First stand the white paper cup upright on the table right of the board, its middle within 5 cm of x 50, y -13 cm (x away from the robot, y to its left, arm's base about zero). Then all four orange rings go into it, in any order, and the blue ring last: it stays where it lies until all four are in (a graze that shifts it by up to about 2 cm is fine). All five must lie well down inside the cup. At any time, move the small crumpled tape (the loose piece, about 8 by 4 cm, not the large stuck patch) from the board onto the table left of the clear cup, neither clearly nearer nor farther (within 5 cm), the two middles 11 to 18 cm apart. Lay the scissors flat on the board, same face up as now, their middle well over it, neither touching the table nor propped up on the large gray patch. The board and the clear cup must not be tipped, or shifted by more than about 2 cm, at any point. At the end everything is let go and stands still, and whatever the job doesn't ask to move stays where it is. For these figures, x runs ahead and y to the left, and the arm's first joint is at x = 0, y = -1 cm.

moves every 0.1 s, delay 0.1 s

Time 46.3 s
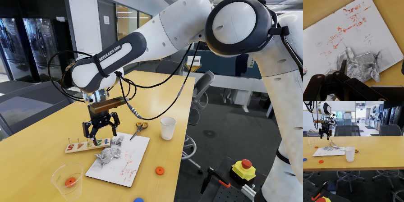C525 R455607373520595475430496429087e546499348

R465510479497506493500
R464511478497506493500
R460512475496507493500
R467510480497506494500
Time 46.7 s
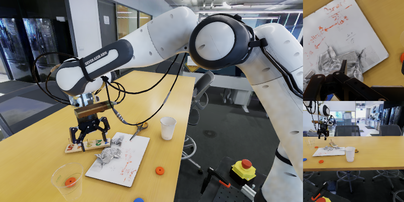C525 R446609367522593471427496431087e538508348

R465513479497506493500
R465514477498506493500
R460516474497506493500
R467514478498505494500
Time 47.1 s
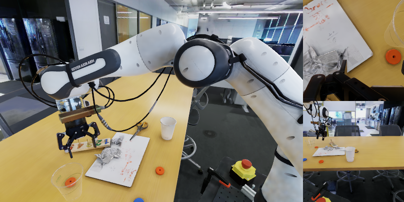C525 R436612360525591467425496434087e531520348

R470522478498505494500
R475528478499506495500
R481524483499505495500e478585482
R483526482500505495500e483574481
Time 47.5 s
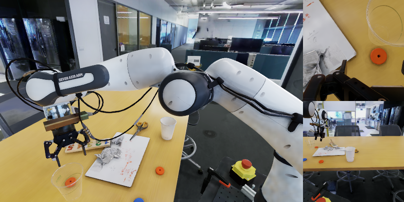C525 R429616355527589464424497435087e523535345

R487519486500505496500
R494520487501504496500
R500519488501503496500
R504518488501503496500
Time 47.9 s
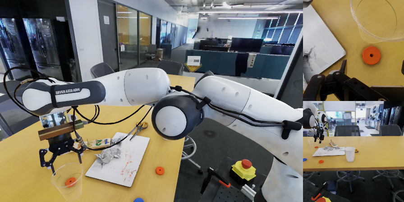C525 R425624351526589462422496437087e520550342

R506517488502503496500
R506515488502503496500
R505510490502503497500
R507508490502502497500
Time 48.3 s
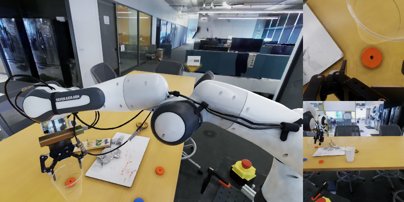C525 R425630349527588461422496437087e520552342

R510504492502502496500
R511503493502502495500
R511504493502502495500
R511505493502502496500
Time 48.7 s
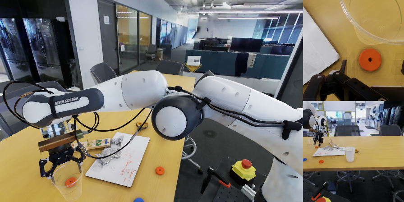C525 R425632347527588462422496437087e520549342

R509503495502503496500e502483501
R509500496502503496500
R509498497502503496500
R508497497502503496500
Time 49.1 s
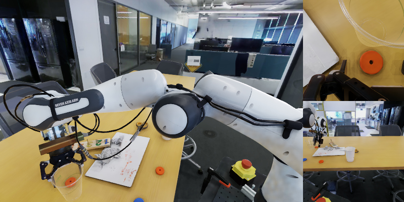C525 R426634347527588462422496437087e520548342

R507497496502502496500
R507497496502502496500
R507498496502502496500
R507498496502502496500
R507498496502502496500
R507498496502502496500
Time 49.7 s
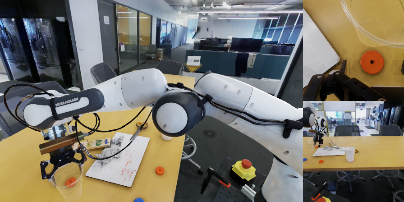C525 R426634347527588462422497437087e520547343

R506497496502502497500
R505497497501501498500
R503498498
R502499500
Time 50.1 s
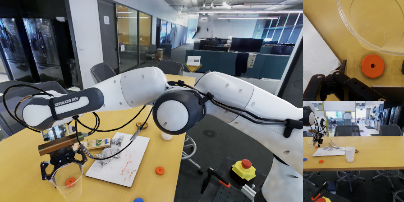C525 R427633346528588462421499438087e520546343

hold
hold
hold
R499501502
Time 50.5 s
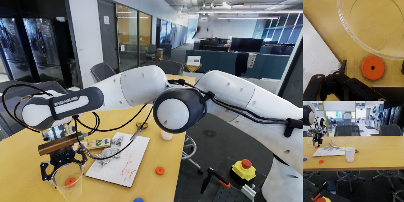C525 R428633345529588462421499438087e520545342

R499501502
hold
hold
hold
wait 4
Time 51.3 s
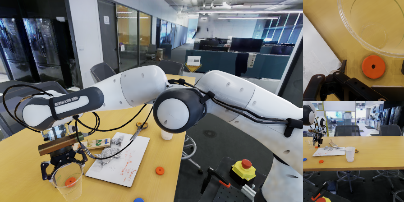C525 R428633346529588462421499439087e520545343

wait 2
R499499499500500500493
R499498500500500500493
R499498500500500500460
R499498500500500500460
R499499500500500499460
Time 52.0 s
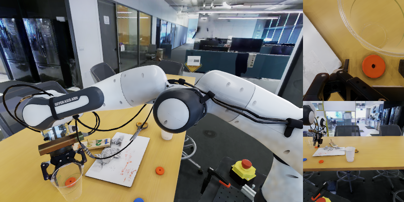C525 R427633346529588462421499439076e521544343

R499499500500500499460
R499499500500500499460e499505498
R499500499500500499460e499505498
R500500499500500499460e499505498
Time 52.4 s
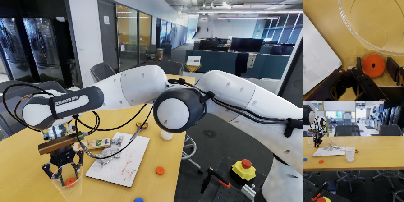C525 R427633346528588462421499439046e521544343

R500500498500500499463e499505498
R500500498500499499463
R500500498500499499463
hold
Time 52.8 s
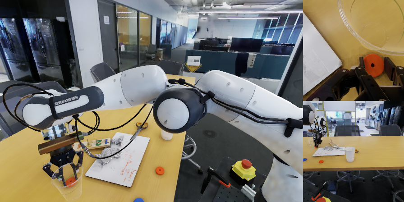C525 R427633346528588462421499439037e520544343

hold
hold
hold
R496492505
R493484509
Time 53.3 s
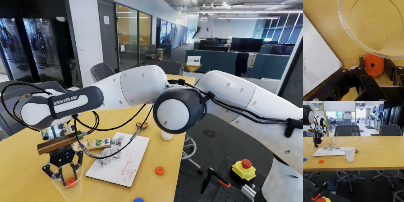C525 R428632346530588462421500438037e520545342

R492467518501500502490e497528496
R492455524501499503490e499517499
R504459530502497504490
R510469529502495503490
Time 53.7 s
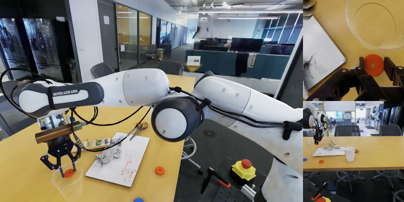C525 R427623349530588462421500438037e520549341

R518482526502495503490e519431517
R528486528503493504490e527412519
R531488523503493502490e527417516
R544486523503492501490
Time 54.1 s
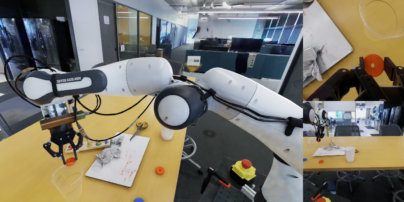C525 R427615357525590465422497437037e522540344

R552489523503490501490
R555490526504489503490
R549492521503490503490
R551491521504490503490
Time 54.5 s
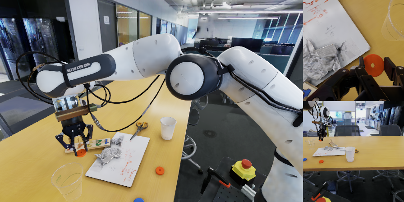C525 R435611364525591467426496433037e529524348

R552492521504490504490
R554493523505489505490
R547494518505490504490
R549494519505489504490
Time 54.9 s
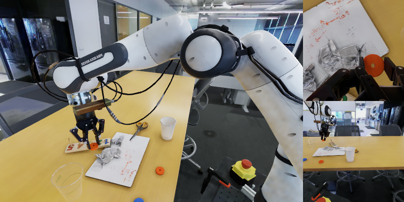C525 R446609371524593471430496429037e537511350

R549495519505489505490
R552495522505488506490
R545496518505489505490
R547496518505489505490
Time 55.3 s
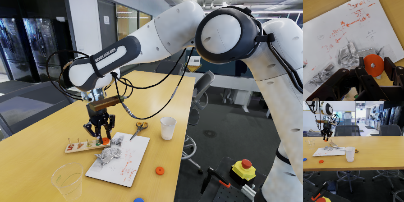C525 R456607378522594475435495424037e544502350

R548496519505488506490
R551496521505487506490
R544497517505489505490
R545496517505489505490
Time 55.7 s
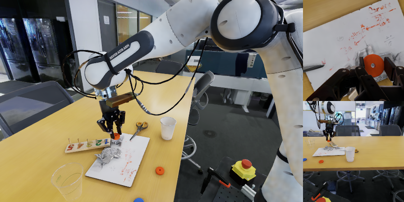C525 R466606385519596479441494420037e552495349

R546497518506488506490
R549497520506487506490
R543498516505489505490
R545497516505489505490
